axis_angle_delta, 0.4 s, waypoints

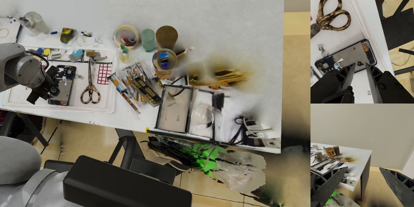R 250 -506 223, 85 45 -27, 47 -88 0, 78. L 234 426 27, 1 0 -100, -98 21 -1, 26. Camera 96 -15 864, 25 8 -97, 31 -95 0

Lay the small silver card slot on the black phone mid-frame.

left position: -0.1 -0.1 0.9; rotation: 0.84 0.45 -0.30 0.2
